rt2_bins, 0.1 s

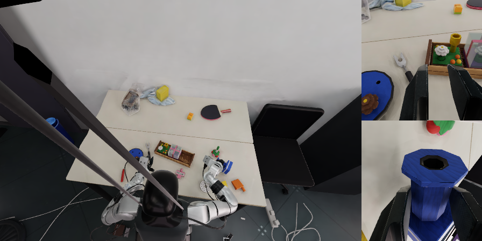R 315 -295 67, 57 -41 -72, 63 -35 70, 36. L 297 132 106, 95 -18 -26, -19 -98 0, 21. Camera -119 -57 1012, 62 3 -79, 8 -100 3

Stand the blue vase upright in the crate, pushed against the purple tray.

0 131 145 134 158 115 131 189 128 128 128 128 128 128 191
